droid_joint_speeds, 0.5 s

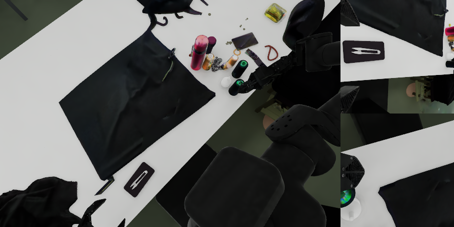R joints -19 -112 83 -100 -38 -33 27, 200 -466 124, 22 48 -85, 93 -37 3, 0. L joints 3 116 -51 -116 42 -33 -33, 225 296 196, 5 -73 -68, -100 -8 1, 100. Camera 195 31 994, 18 -18 -97, -71 -71 0

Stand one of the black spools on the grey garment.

[0.00, 0.00, 0.00, 0.00, 0.00, 0.00, 0.00, 1.00, -0.02, -0.23, -0.04, 0.07, 0.25, -0.42, -0.31, 0.07]
